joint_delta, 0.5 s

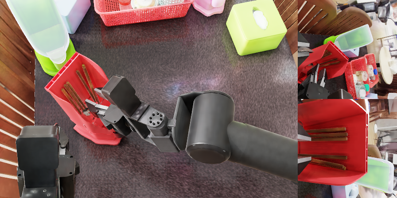R joints -19 -18 44 -105 -34 37 -25, 503 38 183, 80 40 -45, 46 -89 3, 27. L joints -35 69 -45 -147 92 39 58, 400 140 337, 80 -24 -55, -39 -90 -17, 9. Camera 179 69 888, 35 -18 -92, -46 -89 0

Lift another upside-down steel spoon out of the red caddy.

R489489519524489469497473 L500500500500500500500491
